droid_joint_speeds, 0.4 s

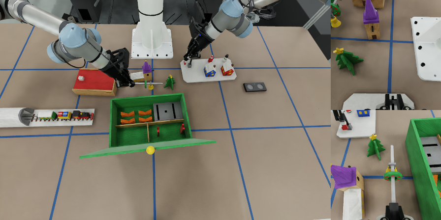R joints 31 -68 100 -51 118 -10, 379 -108 101, 0 47 -88, 100 -1 0, 17. L joints -10 -89 -116 -141 -98 0, 199 191 87, 2 -50 -87, -100 -5 0, 16. Camera 804 7 707, -41 7 -91, 6 100 5

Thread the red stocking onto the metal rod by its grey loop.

[0.00, 0.00, 0.00, 0.00, 0.00, 0.00, 1.00, 0.01, -0.09, 0.01, 0.07, 0.01, 0.00, 1.00]
